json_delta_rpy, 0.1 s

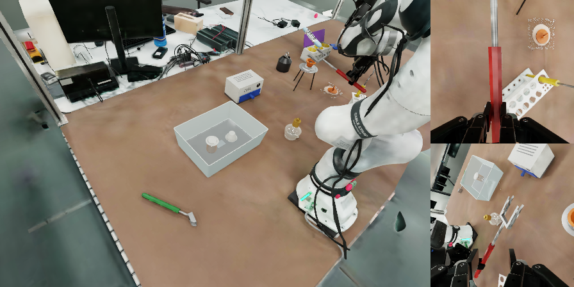R 376 -18 378, -12 71 -70, 48 -57 -66, 46. L 210 98 250, 4 -31 -95, -10 -95 30, 16. Camera -57 1133 788, 48 -45 -76, -62 -78 7

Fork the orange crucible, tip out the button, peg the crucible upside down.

{"right": {"position": {"x": -4.7, "y": 4.8, "z": 4.7}, "rotation": {"roll": 1.1, "pitch": 2.0, "yaw": -1.5}}, "left": {"position": {"x": 5.5, "y": -5.5, "z": 11.0}, "rotation": {"roll": -1.7, "pitch": 0.4, "yaw": 2.2}, "grip": 0.00}}
